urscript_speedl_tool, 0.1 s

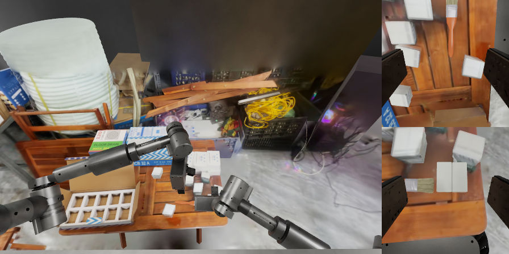R 88 731 342, 1 87 50, 100 0 -3, 73. L -36 669 386, 4 100 -1, -6 -1 -100, 72. Base. Camera 826, 0 68 73, 100 0 0

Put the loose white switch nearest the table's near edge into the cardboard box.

speedl(in_tool([-0.017, -0.002, 0.058, 0.00, 0.00, 0.00]), a=5) # right
rq_move(45) # right
speedl(in_tool([0.006, 0.008, -0.009, 0.03, 0.01, 0.02]), a=5) # left
rq_move(44) # left
set_base([0.000, 0.000, 0.00])
